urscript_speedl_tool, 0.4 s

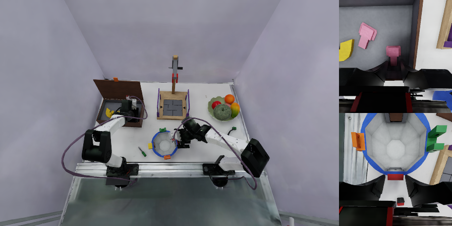R 77 884 295, -65 76 -4, -18 -11 98, 67. L -246 911 473, 4 83 56, 100 -1 -6, 43. Camera 973, 1 87 50, 100 -2 0

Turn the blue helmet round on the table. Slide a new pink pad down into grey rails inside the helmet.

speedl(in_tool([0.002, 0.000, 0.001, 0.00, 0.01, -0.01]), a=5) # right
rq_move(182) # right
speedl(in_tool([0.001, 0.003, 0.001, 0.00, 0.01, 0.01]), a=5) # left
rq_move(255) # left
